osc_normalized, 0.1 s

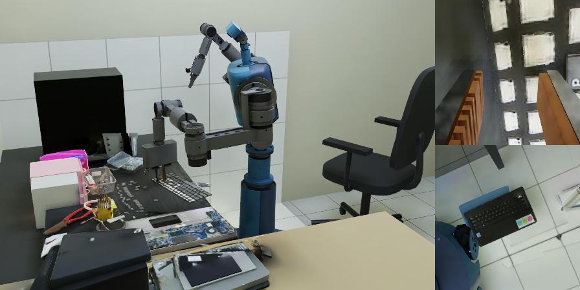R 324 -486 259, 36 7 -93, -6 -99 -9, 68. L 421 207 28, 0 1 -100, -84 -54 0, 20. Base. Camera 210 1979 819, -1 -94 -34, -100 1 0

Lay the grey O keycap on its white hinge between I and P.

[0.000, 0.000, 0.000, 0.000, 0.000, 0.000, -1.00, 0.029, 0.018, 0.000, 0.001, 0.000, -0.019, 0.45, 0.000, 0.000, 0.000]
